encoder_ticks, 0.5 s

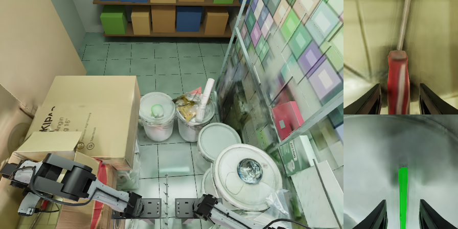R joints -127 140 92 -46 -1 3, -243 -466 38, 6 6 -100, -77 64 -1, 38. L joints 77 115 78 -46 -18 -99, 40 528 160, -27 18 -94, 8 98 17, 45. Camera -94 1 1041, 54 -2 -84, -1 -100 2
607,3643,3090,1524,2041,2087,38,2919,3359,2936,1527,1846,924,45

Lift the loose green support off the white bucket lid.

601,3694,3105,1544,2040,2081,38,2910,3292,2995,1419,1843,915,45
